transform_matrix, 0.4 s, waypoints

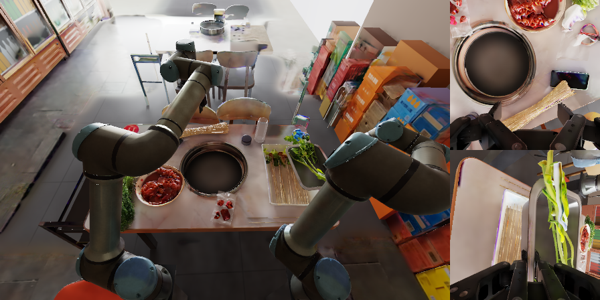R 464 -442 244, -10 67 -74, -11 73 68, 11. L 719 194 359, -2 0 -100, 40 92 0, 87. Camera -119 43 1036, 65 -1 -76, 0 -100 2
right matrix: -0.988 -0.110 -0.105 0.464 -0.152 0.730 0.667 -0.442 0.003 0.675 -0.738 0.244; gripper: 0.011
left matrix: -0.917 0.400 -0.017 0.719 0.400 0.917 0.002 0.194 0.016 -0.005 -1.000 0.359; gripper: 0.087

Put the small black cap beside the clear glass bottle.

right matrix: -0.988 -0.110 -0.105 0.464 -0.152 0.730 0.666 -0.442 0.004 0.675 -0.738 0.245; gripper: 0.000
left matrix: -0.953 0.301 -0.014 0.710 0.301 0.954 0.002 0.244 0.014 -0.003 -1.000 0.399
